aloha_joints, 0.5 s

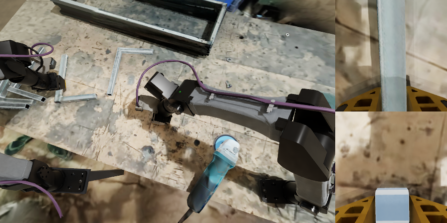R joints 58 133 100 -34 -12 -24, 253 68 15, 3 44 -90, 100 -9 -2, 29. L joints 16 105 60 -26 3 6, 372 498 17, 33 5 -94, 16 -99 0, 19. Camera 64 2 577, 34 3 -94, 4 -100 -2
[0.275, 1.840, 1.056, -0.451, 0.044, 0.110, 0.21, 1.009, 2.317, 1.748, -0.594, -0.216, -0.422, 0.31]

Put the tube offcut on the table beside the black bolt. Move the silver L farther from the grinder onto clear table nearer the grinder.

[0.252, 1.685, 1.298, -0.853, 0.063, 0.179, 0.00, 0.989, 2.231, 1.816, -0.743, -0.218, -0.440, 0.00]
